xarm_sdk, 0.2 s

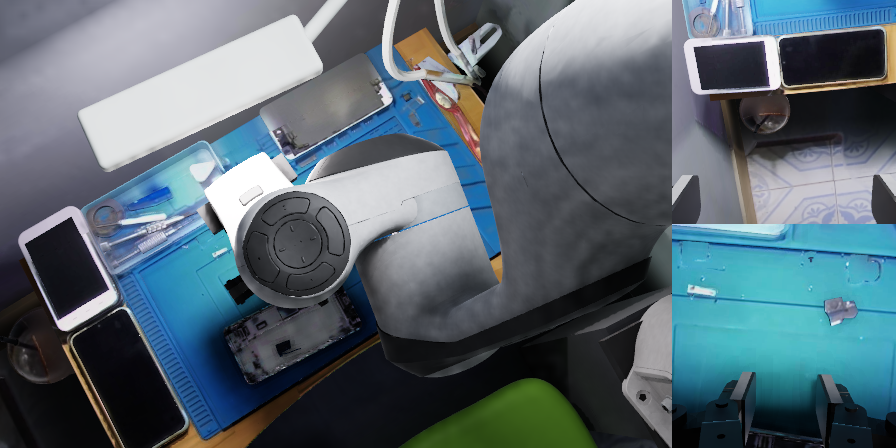R 292 51 51, 17 2 -99, 15 -99 1, 32. L 328 308 314, -1 2 -100, -100 2 1, 85. Camera 142 64 859, 19 -10 -98, -45 -89 0
right.set_servo_cartesian([292.2, 51.2, 50.8, 179.6, -9.7, 8.8])
right.set_gripper_position(324)
left.set_servo_cartesian([328.4, 307.6, 313.5, 179.3, 1.2, -91.0])
left.set_gripper_position(849)

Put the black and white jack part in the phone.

right.set_servo_cartesian([305.0, 32.0, 57.7, 180.1, -9.8, 15.3])
right.set_gripper_position(323)
left.set_servo_cartesian([328.3, 307.6, 313.5, 179.3, 1.2, -91.0])
